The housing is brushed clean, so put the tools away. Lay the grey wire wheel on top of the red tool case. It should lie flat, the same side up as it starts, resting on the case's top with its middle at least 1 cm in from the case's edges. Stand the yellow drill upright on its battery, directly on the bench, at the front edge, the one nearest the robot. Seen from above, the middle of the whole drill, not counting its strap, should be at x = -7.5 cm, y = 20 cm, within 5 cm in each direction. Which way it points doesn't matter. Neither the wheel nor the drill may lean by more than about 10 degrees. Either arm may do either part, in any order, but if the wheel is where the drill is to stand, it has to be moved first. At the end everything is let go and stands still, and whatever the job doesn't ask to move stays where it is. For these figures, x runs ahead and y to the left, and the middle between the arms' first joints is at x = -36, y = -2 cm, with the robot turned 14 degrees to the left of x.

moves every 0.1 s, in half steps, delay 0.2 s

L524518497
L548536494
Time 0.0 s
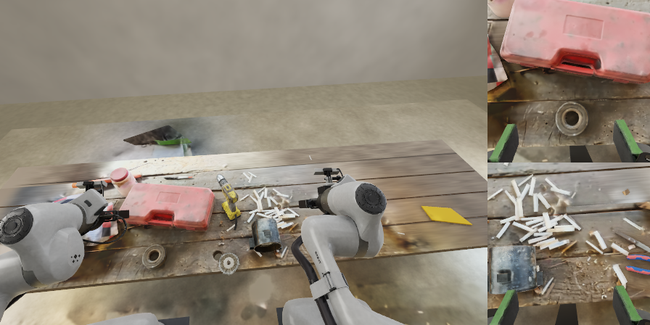C549 R566678352496588548600501506085e561635202 L383674340496586551600499510086e415634191

L554536493
L571540492499500498500
L580540487499500498500
L589544485499500498500
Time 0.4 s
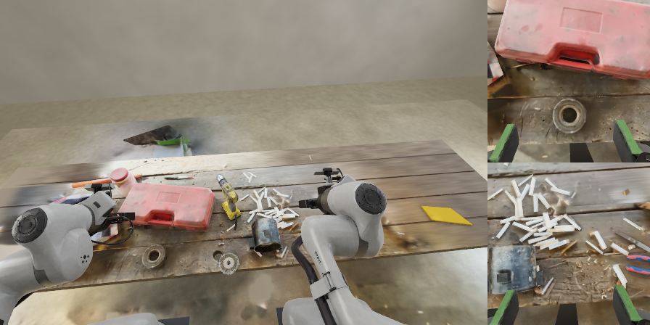C549 R566678352496588548600501506085e561635202 L386679339495587548600500510086e415634191

L575532487
L575534485501500498500
L577538484501500496500
L585546484501500496500
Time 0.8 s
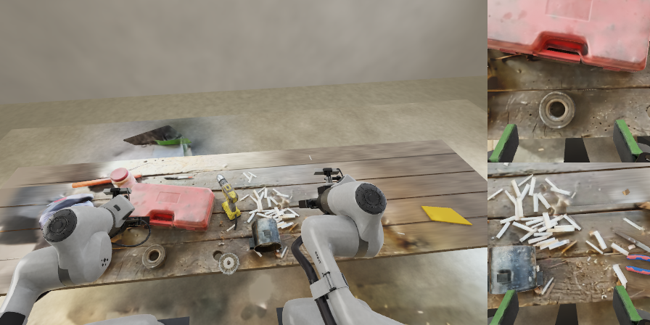C549 R566678352496588548600501506085e561635202 L397686338495589545600501510086e415635190

L569534486
L569536486501500498500
L573538485499500498500
L581546485499500496500
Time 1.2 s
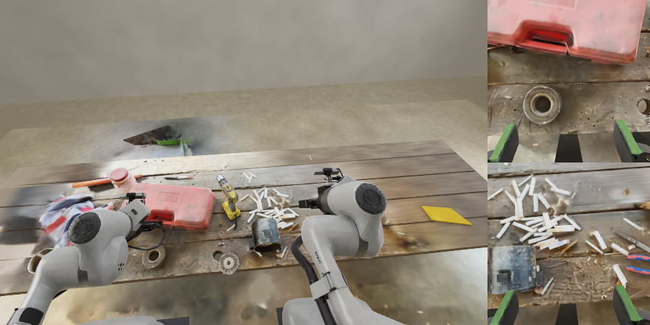C549 R566678352496588548600501506085e561635202 L406693337496591542600500510086e413635190

L567536487
L568540489499500496500
L572544490497500497500
L583552491495500497500
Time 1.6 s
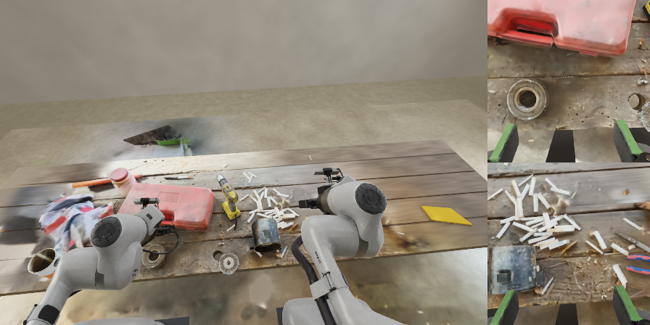C549 R566678352496588548600501506085e561635202 L416699335496592540600501510086e412635189

L569544494
L571548494495500497500
L576552495494500495500
L583558493493500496500
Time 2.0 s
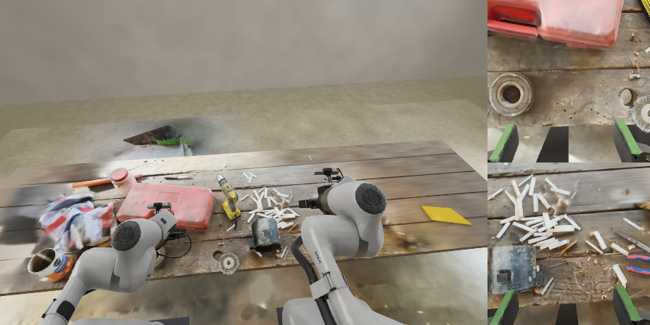C549 R566678352496588548600501506085e561635202 L424705333495593538600501510086e410634191

L569548493494500495500
L571550492493500496500
L574552491493500496500e510458549
L585558490493500496500e517454558
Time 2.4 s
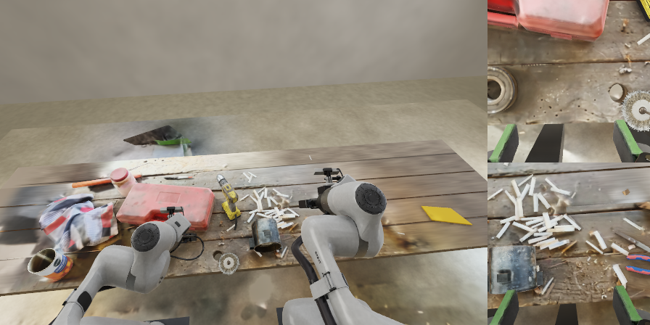C549 R566678352496588548600501506085e561635202 L434714332496594534600501510086e409628196

L571544494494500495500
L573546493493500496500
L579548494492500494500
L589554491490500495500
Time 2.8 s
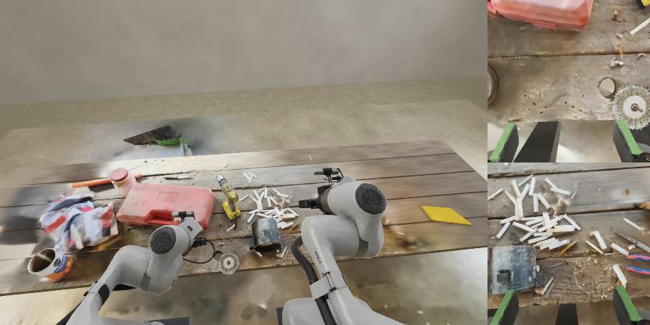C549 R566678352496588548600501506085e561635202 L442722330495595532600502509086e411623203

L577544492492500494500
L579548492490500495500
L581552493490498495500
L585560492490498495500
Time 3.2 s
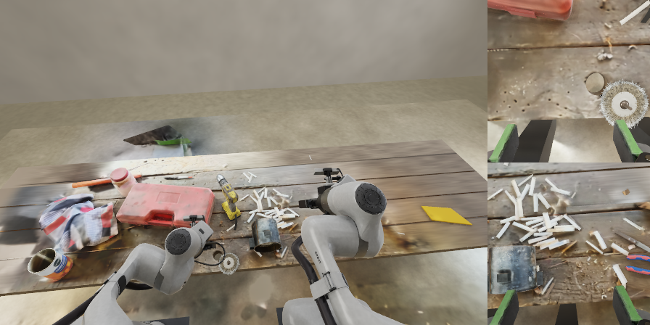C549 R566678352496588548600501506085e561635202 L451729329496596528600502509086e414617212

L570548496492498494500
L566552499491498496500
L567556501493498496500
L571564502493498498500
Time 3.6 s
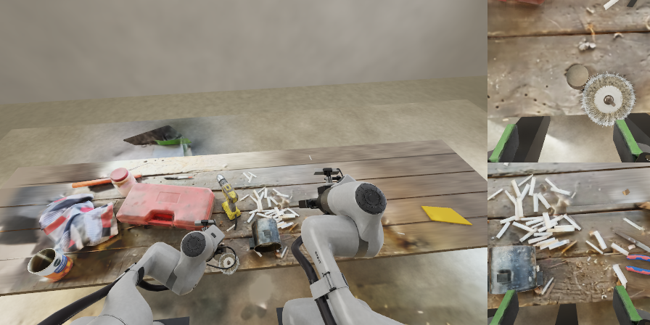C549 R566678352496588548600501506085e561635202 L460737327497597525600501509086e417613221

L559552504493498498500
L557554502493498498500
L551550504
L547548505
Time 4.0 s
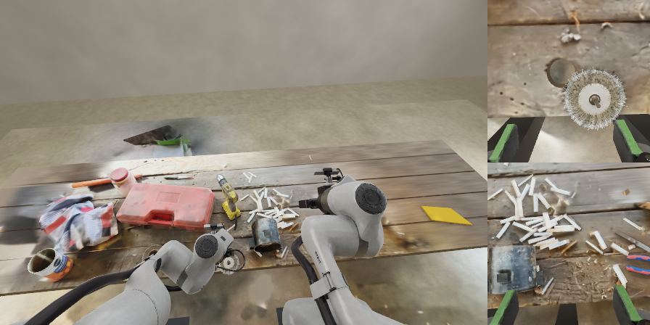C549 R566678352496588548600501506085e561635202 L468745326497597523600501509086e423610234

L543544504
L538536503
L531522506e510502549
L524516505e509502539
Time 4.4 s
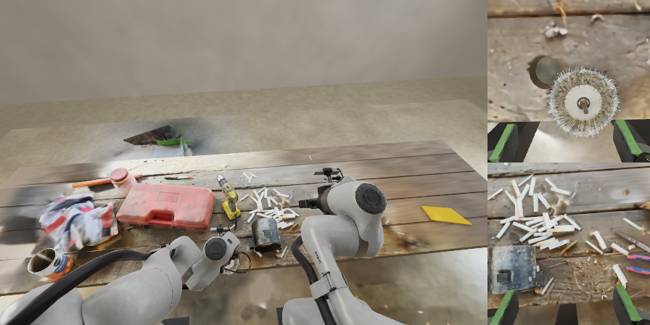C549 R566678352496588548600501506085e561635202 L474754325496598521600502510086e427609247

L517514508
L514514506
L512514507
L514514506
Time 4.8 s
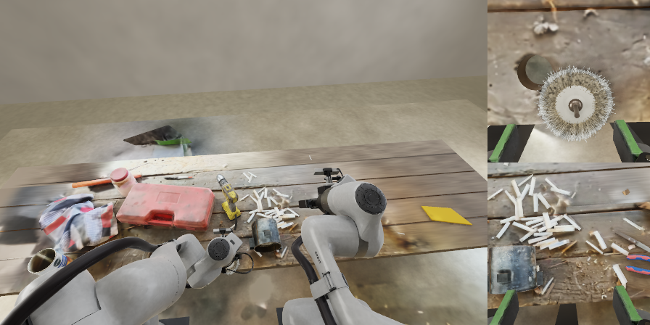C549 R566678352496588548600501506085e561635202 L476757325497598520600501510086e429610253

L514514506
L512510507
L510504507
L509498508
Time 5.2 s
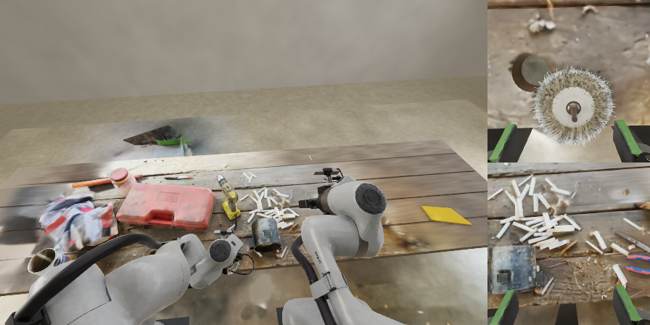C549 R566678352496588548600501506085e561635202 L477760325497598520600501510086e431610256

L508496506
L508496506
L508496506
L506496505
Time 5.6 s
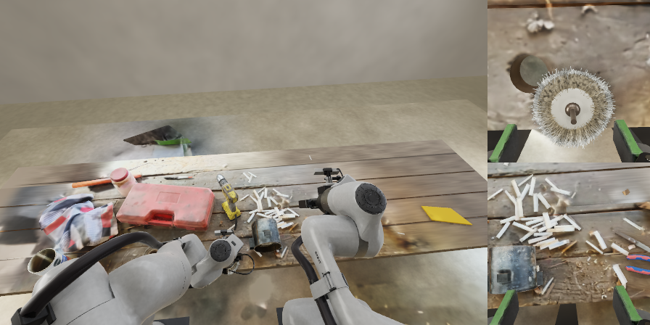C549 R566678352496588548600501506085e561635202 L477761325497598520600501510086e432611257

L503498503
hold
hold
hold
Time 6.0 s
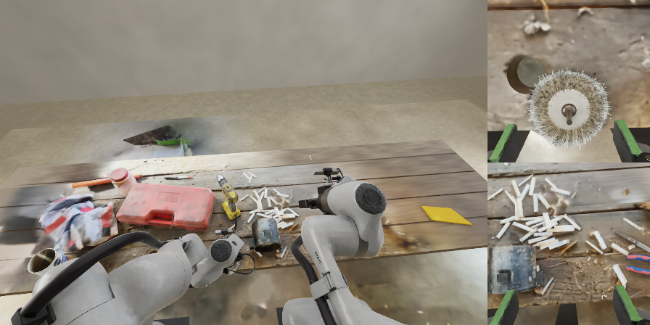C549 R566678352496588548600501506085e561635202 L478760326498598520600500510086e432611257

L502514501
L507526502
L505534503
L498534507
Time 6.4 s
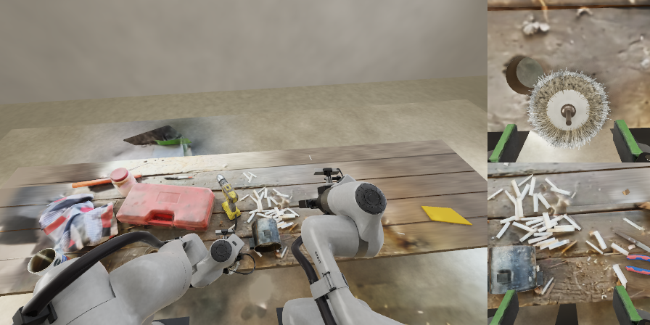C549 R566678352496588548600501506085e561635202 L479761325498598520600500510086e433611258

L491532511
L489528514504502505500
L491522513506502505500
L493516512506502505500
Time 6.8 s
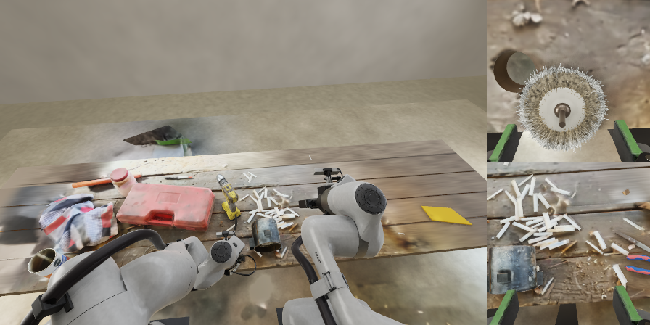C549 R566678352496588548600501506085e561635202 L480765324500598519599498511086e435612260

R473504514498498501500 L493512512504502505460
R448508528498496499500 L493510512504502505460
R441508532 L493508512503502503460
R424510541494494500500 L493508512503502503467
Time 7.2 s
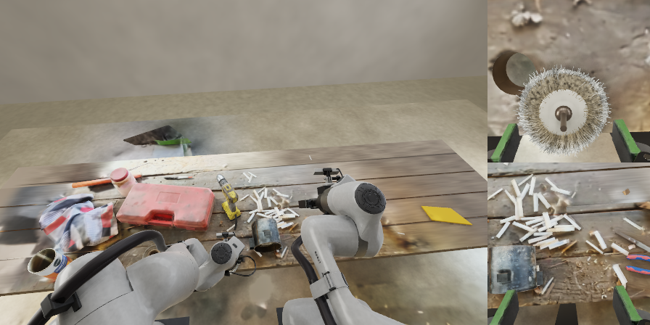C549 R566678352497588548600501506085e562634202 L480766324500598519599498510076e437613260

R416510547492490500500 L495508510503502503482
R407506552490488501500 L496506507503500503491
R424502547490490503500 L497504505
R420504548490490501500
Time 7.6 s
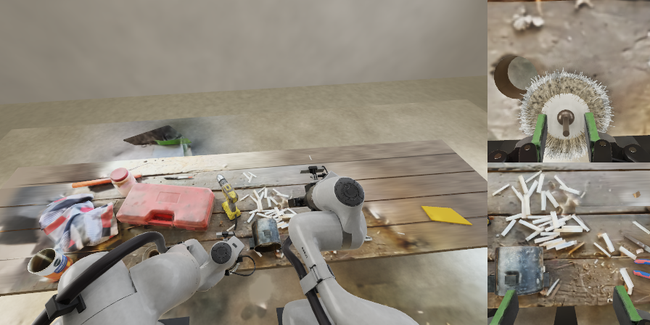C549 R558681355497589545600498510085e563630206 L479767325499598520600499510035e439613260

R419504551488490501500
R407506552488488501500 L503498497
R422504546490492503500 L503498495
R420506546490490501500 L503498495498500499466
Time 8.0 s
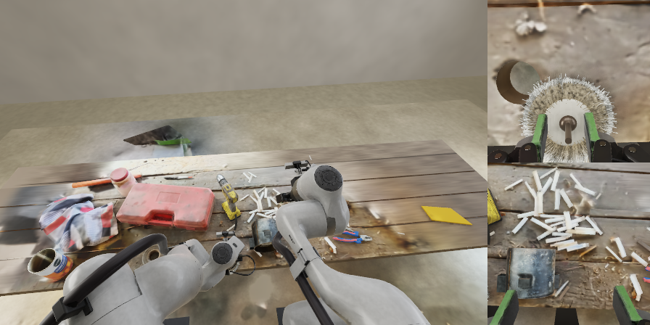C549 R546683362496592540598497517085e564621217 L479767327498598521600500510035e441614259

R416506549490490501500 L503498495498500501466
R407508552488488501500 L503498495498500501468
R421504544490492503500 L501498496500500500484
R419508544488490501500 L499498496498500501495
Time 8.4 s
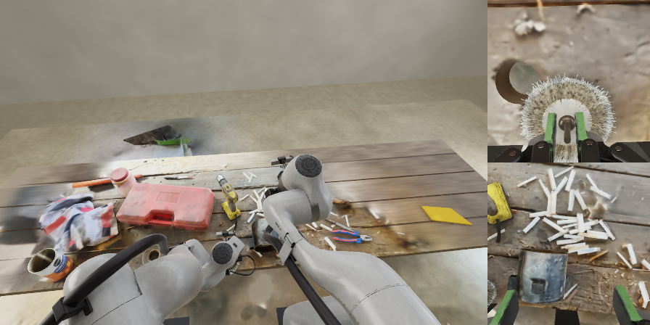C549 R537685366495594535597496523085e563615226 L479767327498598521600500510017e441614259

R417510545488490501500
R408512548486488502500
R421508537488490501500
R420510540486490502500
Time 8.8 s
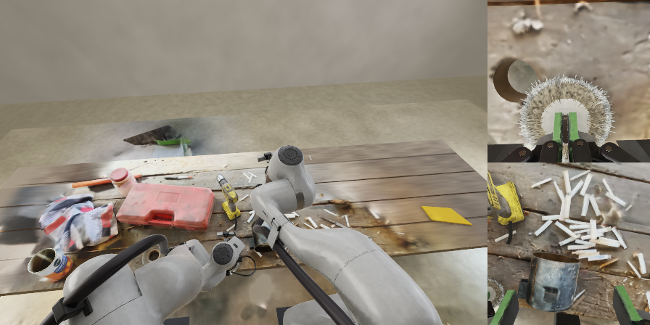C549 R525687373495595530595496530085e561610239 L479767326498598521600500509004e441614259

R417512539485490500500
R410514541483488499500
R424510532485490500500
R423514537485490500500 L503498497
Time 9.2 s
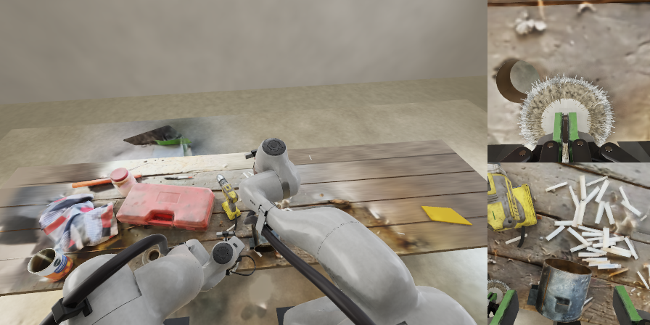C549 R516689378494597525593496536085e559607250 L479767326497598521600501510003e441614259

R422516539485490500500 L503498497
R414520542485488498500 L503498497
R428514533487490498500
R427520536487488498500 L502490499
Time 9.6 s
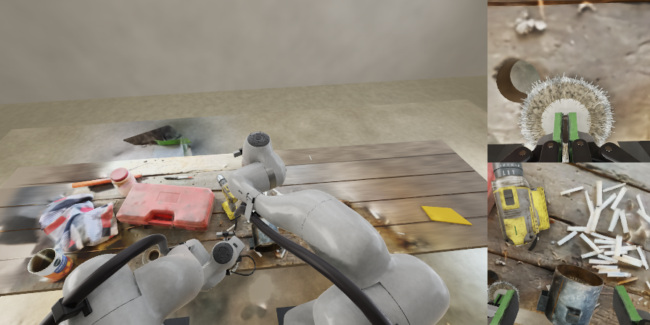C549 R504693384494598519591497542085e555606263 L479767326497598521600501510003e440614259

R426524538486488496500 L502482499
R421526542486486496500 L502476499
R436520537488488495500 L501480498
R440530538493492496500 L501464496
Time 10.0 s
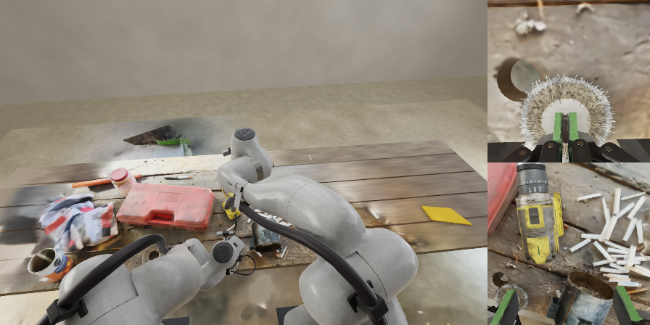C549 R494697388494599512588500547085e551608275 L479766326497598520600501509003e439613258

R447534538494494495500 L499452496
R451536533496496495500 L498444494
R455530530498496494500 L503450489e445482470
R467524524 L502456485e462488455
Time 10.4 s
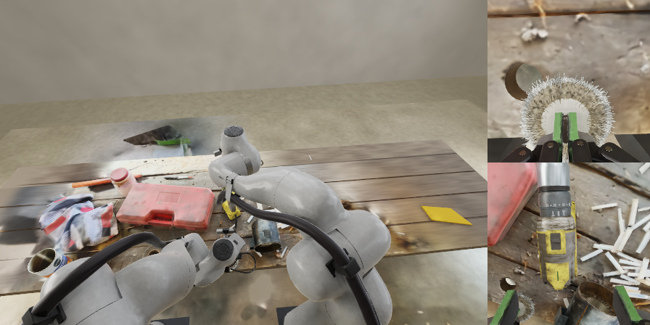C549 R484703393493599508586502551085e547610286 L479760328497598521600501509003e434611257

R478518519 L500460487
R487512514 L500462494
R491508513 L495464504508502500497
R491506511 L489464514511500503497
